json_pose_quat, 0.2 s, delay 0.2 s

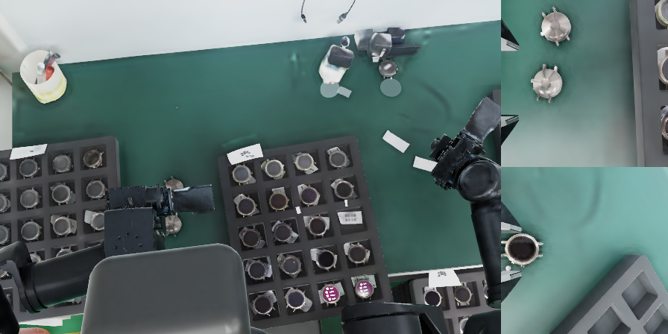R 385 -544 49, 32 -30 -90, -67 -74 0, 40. L 300 89 67, 1 -1 -100, -100 -1 -1, 64. Camera 68 -80 1245, 27 -3 -96, -10 -99 0
{"right": {"position": [0.385, -0.544, 0.049], "rotation": [0.082, 0.909, -0.351, 0.210], "gripper": 0.040}, "left": {"position": [0.300, 0.089, 0.067], "rotation": [0.000, -0.711, 0.703, -0.004], "gripper": 0.064}}

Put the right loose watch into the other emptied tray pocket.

{"right": {"position": [0.396, -0.550, 0.026], "gripper": 0.055}, "left": {"position": [0.299, 0.089, 0.067], "rotation": [0.001, -0.711, 0.703, -0.004], "gripper": 0.065}}
